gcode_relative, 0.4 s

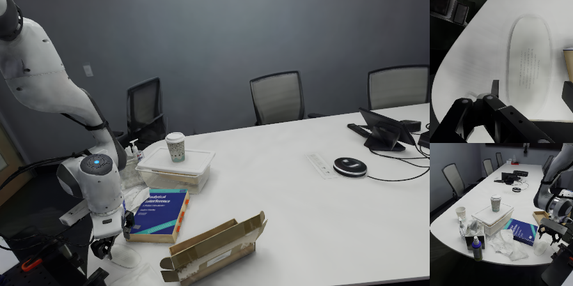R 313 25 64, -4 22 -97, 99 15 0, 73. Camera 123 -544 644, 72 52 -46, 54 -84 -11

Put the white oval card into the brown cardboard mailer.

G91 G1 X-0.3 Y0.3 Z-30.7 A0.0 B0.0 C-0.3 S72.7
